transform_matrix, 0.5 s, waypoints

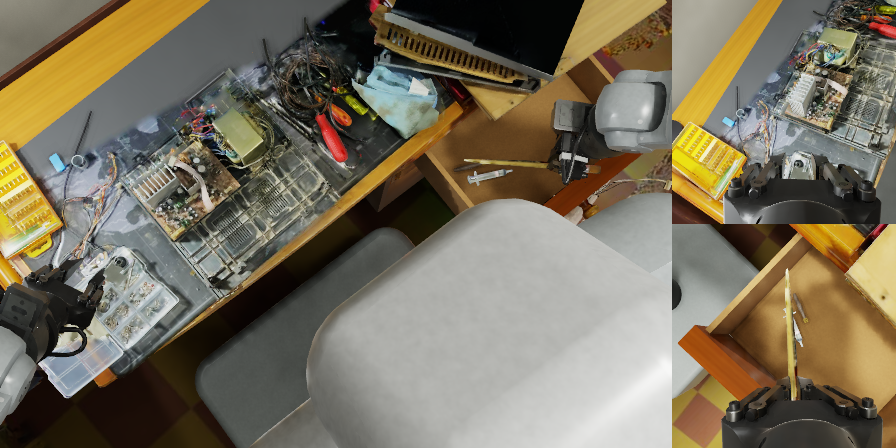R 145 -451 10, 7 6 -100, 71 -71 1, 10. L 399 197 202, 34 -39 -86, -87 -47 -13, 31. Camera 97 18 1266, 14 -11 -98, -61 -80 0
right matrix: 0.703 0.708 0.070 0.145 0.706 -0.706 0.056 -0.451 0.089 0.010 -0.996 0.010; gripper: 0.010
left matrix: 0.352 -0.872 0.340 0.399 -0.794 -0.471 -0.385 0.197 0.496 -0.134 -0.858 0.202; gripper: 0.031

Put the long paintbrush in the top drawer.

right matrix: 0.812 0.503 0.295 0.207 0.537 -0.842 -0.044 -0.485 0.227 0.194 -0.954 -0.117; gripper: 0.000
left matrix: 0.352 -0.872 0.341 0.399 -0.794 -0.471 -0.385 0.196 0.496 -0.135 -0.858 0.202; gripper: 0.032
